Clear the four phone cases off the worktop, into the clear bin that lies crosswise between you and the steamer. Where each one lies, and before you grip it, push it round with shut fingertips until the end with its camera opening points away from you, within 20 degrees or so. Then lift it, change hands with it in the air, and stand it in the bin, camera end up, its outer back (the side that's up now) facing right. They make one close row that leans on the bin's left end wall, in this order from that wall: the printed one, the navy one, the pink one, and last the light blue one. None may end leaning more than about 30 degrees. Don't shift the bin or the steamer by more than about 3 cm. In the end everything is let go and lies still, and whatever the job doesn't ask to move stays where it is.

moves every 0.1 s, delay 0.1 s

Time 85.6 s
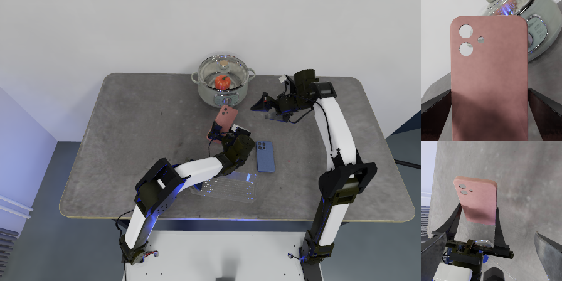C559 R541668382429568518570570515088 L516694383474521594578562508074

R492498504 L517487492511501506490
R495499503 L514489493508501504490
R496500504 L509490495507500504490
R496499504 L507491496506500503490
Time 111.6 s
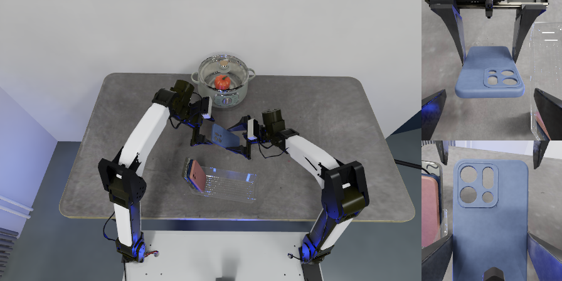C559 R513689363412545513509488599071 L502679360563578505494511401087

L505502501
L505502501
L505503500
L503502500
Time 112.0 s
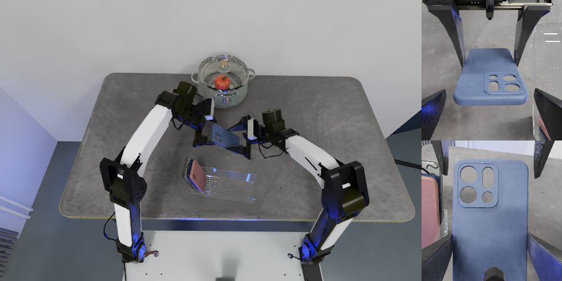C559 R513689363412545513509489599071 L504681360563578505494512401087

hold
hold
hold
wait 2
L500499500501500499460
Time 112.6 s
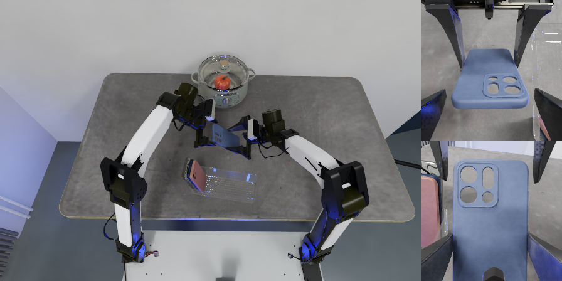C559 R513689363412545513509489599071 L504681360563578505494512401087

L500499500501500499460
L500499500500500499460
L501499500500500500460
L501499500500500500460
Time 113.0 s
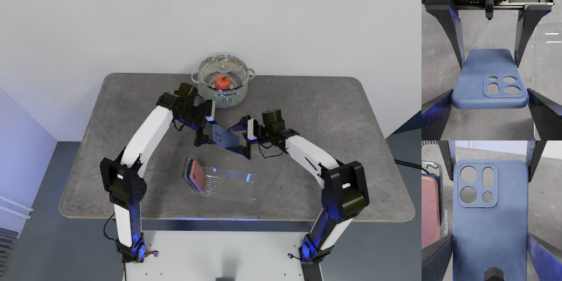C559 R513689363412545513509489599071 L504681360563577506494512401071

L500499500500500499460
hold
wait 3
R501500501500500500518
R501500501500500500518
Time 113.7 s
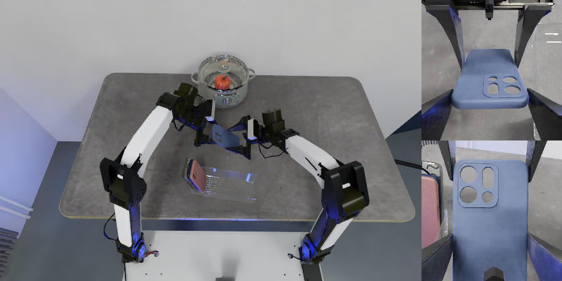C559 R513689363412545513509489599073 L504681360563577506494513401071

R500500500500500500515
hold
hold
hold
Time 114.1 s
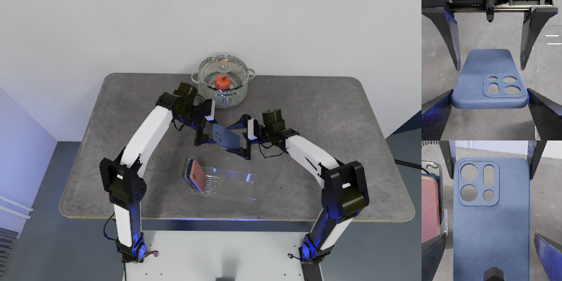C559 R513689363412545513509489599087 L504681360564576506494513401071

hold
R513494498
R525488497
R535485494
R536487491
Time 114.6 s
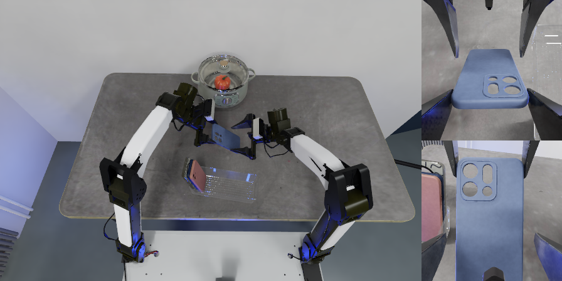C559 R521686362412545514510488599087 L504681360564577506494512401071

R530490490
R518494492 L495499486499501505490
R509497494 L490498472498502510490
R504498497 L492497474498502509490
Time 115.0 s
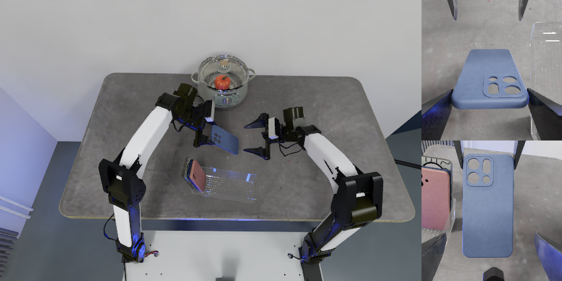C559 R529684360412545513509489599087 L502680355559580504493511401071

R504498498 L491499473498502509490
R504497498 L488500469498502511490
R504497497 L487498464498503512490
R505496497 L487498463498503513490
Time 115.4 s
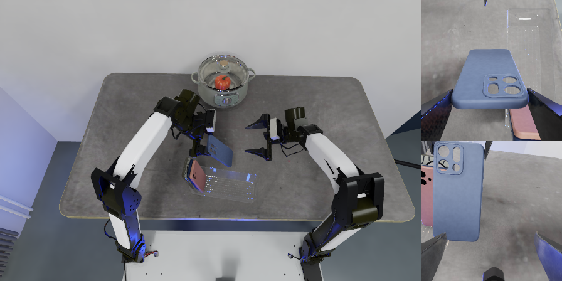C559 R530683359412545513509489599087 L499679344549587501488508401071

R505497497 L486502463497502514490
R505498498 L488502469497501512490
R505497498 L491511481499500514490
R506497497 L494521489501500518490
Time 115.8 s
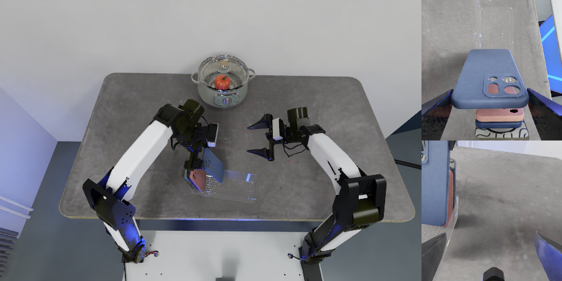C559 R532683359412545513509489599087 L494679332534594498485503401071

R506496497 L496526494502500518490
R505497497 L497524499502499516490
R504497497 L498520502502499512490
R503497498 L500514502502499508490
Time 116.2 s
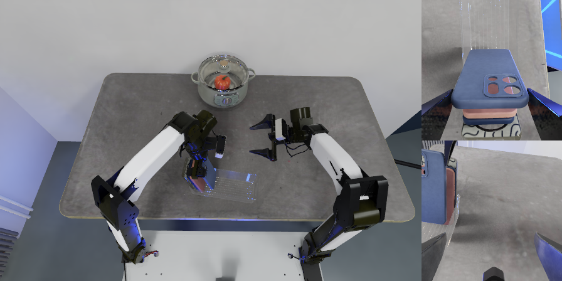C559 R534682358412545513509489599087 L494688330514599500483502401071

R503498498 L500512502501499506490
R503498498 L500511502501500505490
R502498498 L500511501501500505490
R502498498 L501509501501500505490
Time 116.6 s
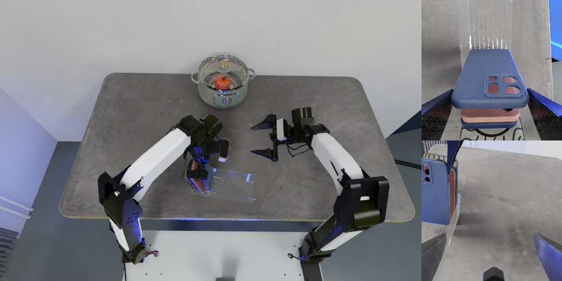C559 R535682358412545513509489599087 L493691331508600502483503401071

R502498498 L501509501501500505490
R503498498 L500510501500499504490
R502497499 L500508501500499503490
R501497499 L500505501
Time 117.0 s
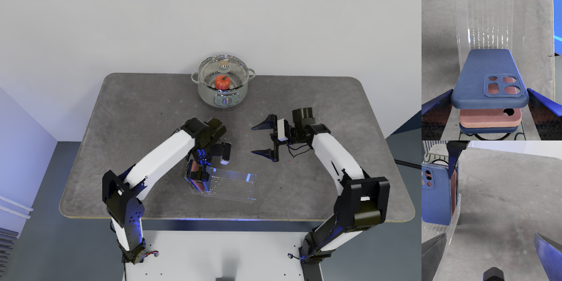C559 R535682357412545513509489599087 L493694331503600502484502401071

R501498499 L501503501
R501499499 L501502501
L501502501
hold
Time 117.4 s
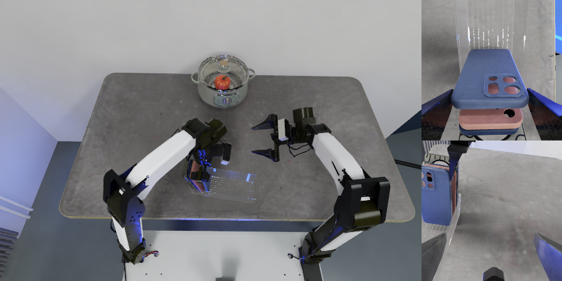C559 R536682357412545513509489599087 L494695331502600502484502401071

hold
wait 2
L495503501500500498490
L491504501499500496490
L492503501499500496490
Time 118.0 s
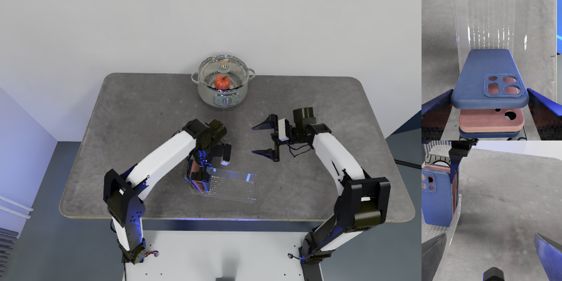C559 R536682357412545513509489599087 L492696331503600502485502401071

L495501501500501495490
L496502500499501495490
L495502500499501495490
L495502500499501496490
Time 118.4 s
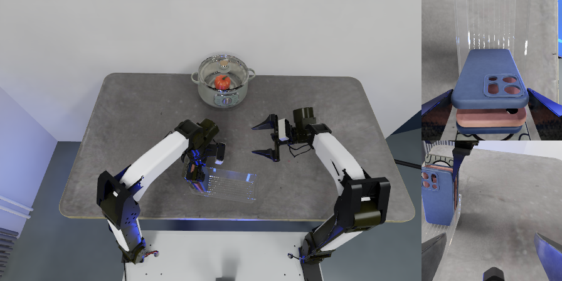C559 R536682357412545513509489599087 L490697332508600501485502401071

L498503499500501497490
L500504499
L501503499
hold
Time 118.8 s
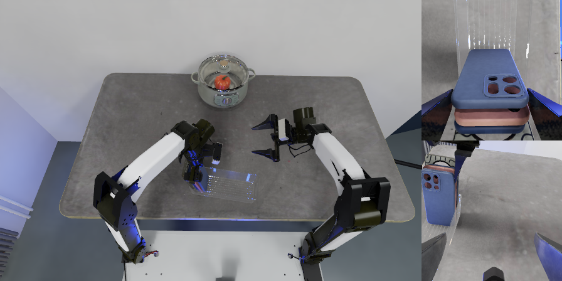C559 R536682357412545513509489599087 L489699332509600501485502401071

hold
hold
hold
hold
hold
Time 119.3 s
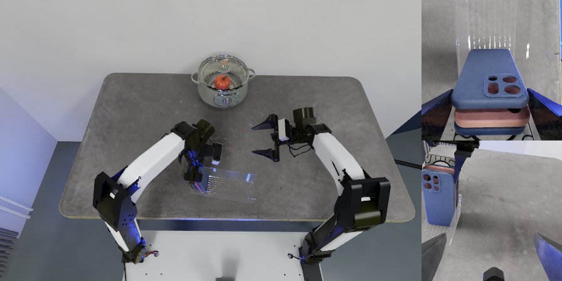C559 R536682357412545513509489599087 L489699332510599501485503401071

hold
hold
L500499500500500500518
L500499500500500500518
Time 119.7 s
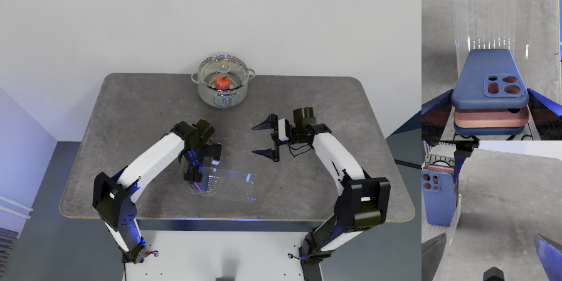C559 R536682357412545513509489599088 L489699332510599501485502401072

L500500500500500500515
hold
hold
hold
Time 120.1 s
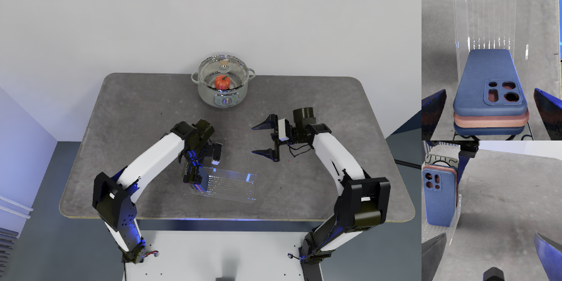C559 R536682357412545513509489599088 L489699332510599501485502401087

hold
L498486500
L497471501501500499500
L495463499501500499500
L494462498501500499500
L495477497
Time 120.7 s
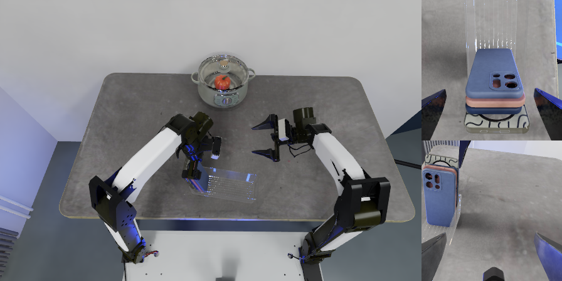C559 R536682357412545513509489599088 L489686333513599505485507401087

L497492497
L498501498
hold
hold
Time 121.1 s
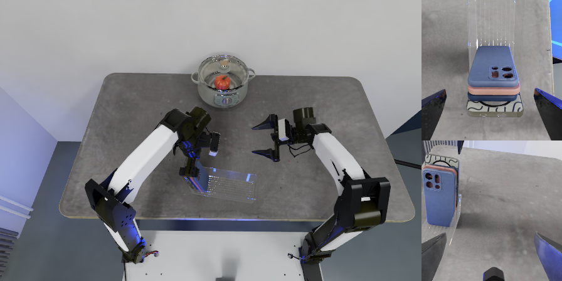C559 R536682357412545513509489599088 L488683332513599504485506401087

hold
hold
hold
hold
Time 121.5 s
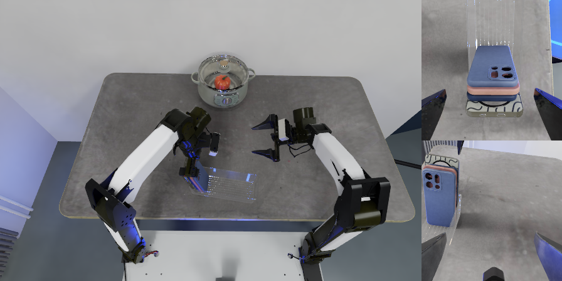C559 R536682357412545513509489599088 L488684332513599504485506401087

hold
hold
hold
hold
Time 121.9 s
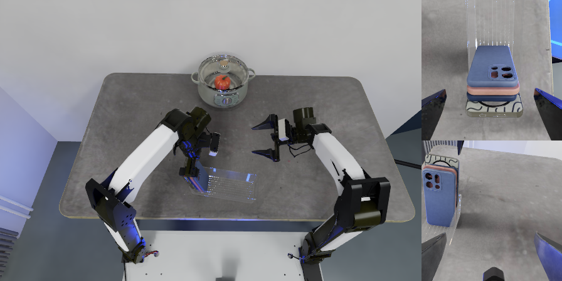C559 R536682357412545513509489599088 L488684332513599504485506401087

hold
hold
hold
hold
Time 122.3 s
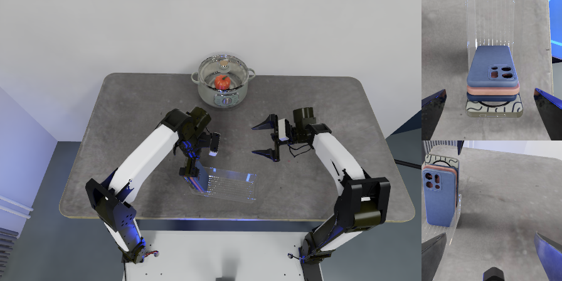C559 R536682357412545513509489599088 L488684332513599504485506401087

done
